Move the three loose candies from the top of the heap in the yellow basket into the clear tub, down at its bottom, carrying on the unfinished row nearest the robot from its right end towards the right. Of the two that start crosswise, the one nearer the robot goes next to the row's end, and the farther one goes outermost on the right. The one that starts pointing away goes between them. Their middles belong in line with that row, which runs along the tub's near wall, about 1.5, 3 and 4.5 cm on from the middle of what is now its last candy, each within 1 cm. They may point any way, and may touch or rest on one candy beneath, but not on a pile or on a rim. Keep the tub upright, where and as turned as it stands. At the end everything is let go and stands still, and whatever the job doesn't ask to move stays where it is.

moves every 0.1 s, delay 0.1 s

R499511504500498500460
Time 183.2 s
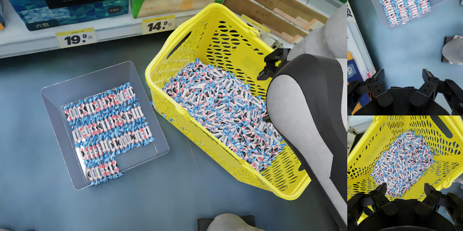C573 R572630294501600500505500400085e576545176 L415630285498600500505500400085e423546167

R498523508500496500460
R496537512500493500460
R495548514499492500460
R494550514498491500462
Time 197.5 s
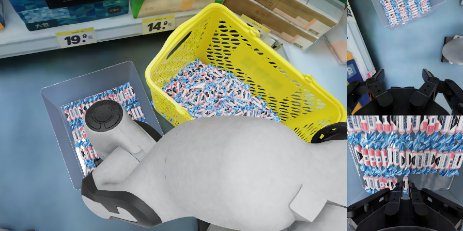C573 R496702265508598482592500539012e547547237 L415630285498600500505500400085e423546167

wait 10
R501486502
R501473504
R501452507
R500436509
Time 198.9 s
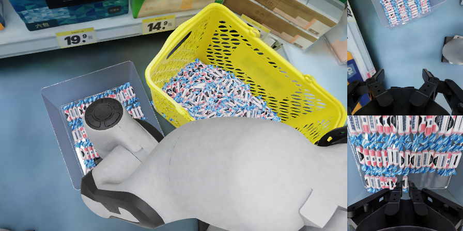C573 R496699265508598482592500539013e549545235 L415630285498600500505500400085e423546167

R499425510
R497420509
R497419508499505502500
R497421507500511502500
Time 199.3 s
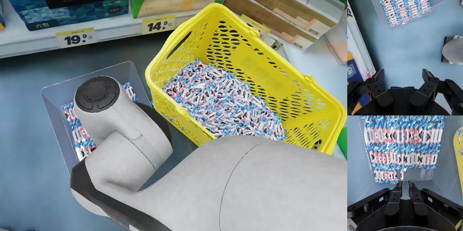C573 R497679270510598484592497538013e559540223 L415630285498600500505500400085e423546167

R500424508500517502500
R503426508500521501500
R510429511500523501519
R516432514500525502519
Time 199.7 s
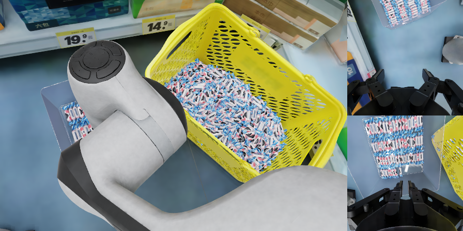C573 R498657274508599486597495524015e569537210 L415630285498600500505500400085e423546167

R525439518500526502515
R532445520500527502506
R535459519500524502500
R535469518500521502500
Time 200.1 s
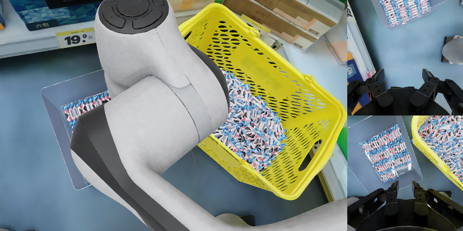C573 R508639282505599488600494497031e575538201 L415630285498600500505500400085e423546167

R534478516499518502500
R535485516499516501500
R537489517500514501500
R538492517500514500500
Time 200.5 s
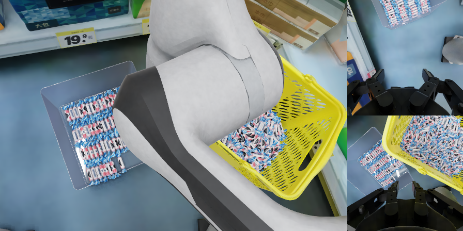C573 R520632288502599488597495477031e578538196 L415630285498600500505500400085e423546167

R540496516500513500500
R540499515500513500500
R540502515500513501500
R539506515501514501500
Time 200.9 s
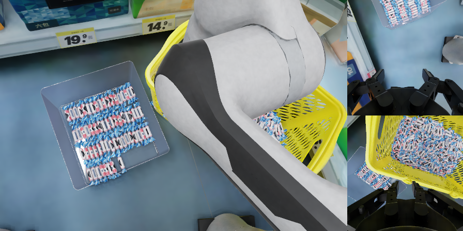C573 R533631295502599489593494463031e579539195 L415630285498600500505500400085e423546167

R539510515502516501500
R537512516502516501500
R534518517503517501500
R532523518504518501500
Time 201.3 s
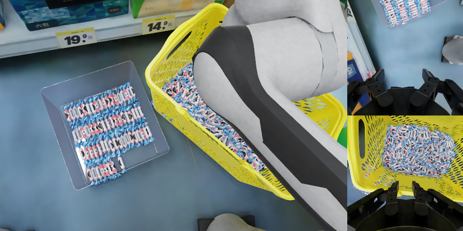C573 R546633300501599490585493448031e578539195 L415630285498600500505500400085e423546167

R526524517503516501500
R524530517503517501500
R523534517503518501500
R518532515502516501500
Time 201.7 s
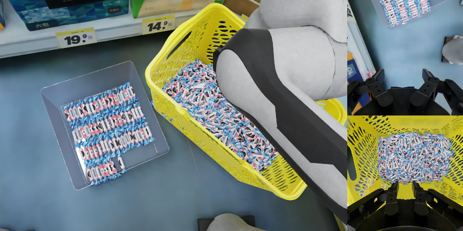C573 R556639304500600493574495433031e578538196 L415630285498600500505500400085e423546167

R516537514502517500500
R514540514503518500500
R511537513503516500500
R510541511502516500500
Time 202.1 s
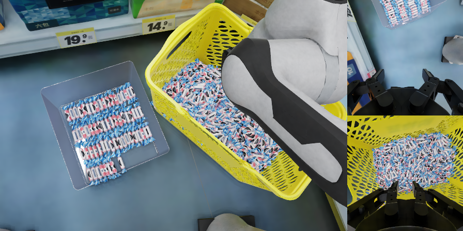C573 R563649307500600495561496421031e576538201 L415630285498600500505500400085e423546167

R509544511503518500500
R507542511503516500500
R506545509502516500500
R504544508502516500500
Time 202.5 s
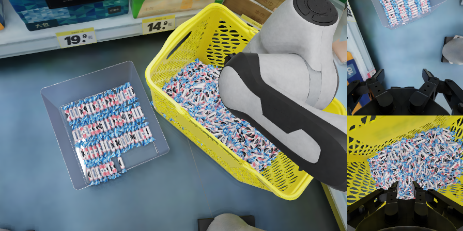C573 R566660309500600497547498412031e575537208 L415630285498600500505500400085e423546167

R502541508502515500500
R501532507502511500500
R500528507502507500500
R500524507502504500500
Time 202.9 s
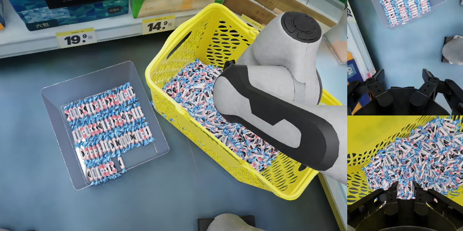C573 R568670310500600498534499406031e575537216 L415630285498600500505500400085e423546167

R500521506
R499519505
R499517505
R499516505
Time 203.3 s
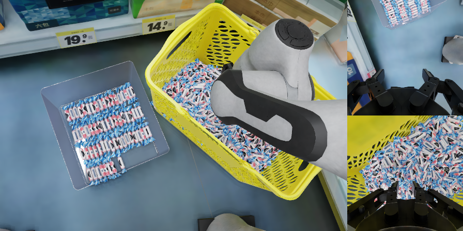C573 R568675310500600499532499405031e574538221 L415630285498600500505500400085e423546167

R500515505
R500515505
R500515505
R500512505
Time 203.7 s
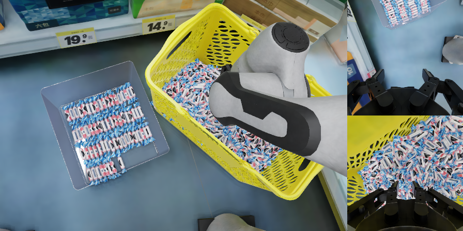C573 R568678310500600499532499405031e574538223 L415630285498600500505500400085e423546167

R499509504
R499507504
R499505505
R499505505
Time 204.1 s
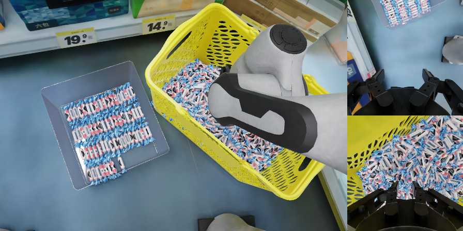C573 R568679310500600499532499405031e574538225 L415630285498600500505500400085e423546167

R499505505
R499505503
R499504502
R499502501
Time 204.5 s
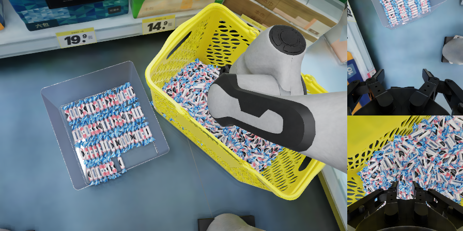C573 R568680311500600500532500405031e574539226 L415630285498600500505500400085e423546167

hold
hold
R499498501
R499498501
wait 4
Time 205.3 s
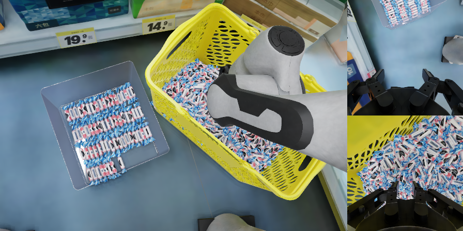C573 R568681311500600500532500405031e574539227 L415630285498600500505500400085e423546167

hold
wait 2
R500507500499502500500
R500513500499504500500
R500516500499504500500
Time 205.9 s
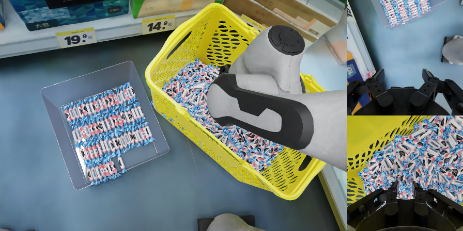C573 R568681312500600500531500405031e574539227 L415630285498600500505500400085e423546167

R500519501
R500519502
R499518502
R499516502
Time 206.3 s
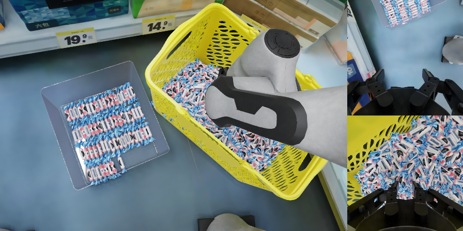C573 R568684311500600499528499404031e574540230 L415630285498600500505500400085e423546167

R499515503
R500514503
R500513503
R500511503
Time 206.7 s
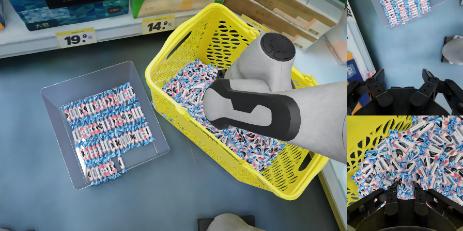C573 R568688311500600499528499404031e573540234 L415630285498600500505500400085e423546167

R500508503
R500506503
R500505503
R500506502
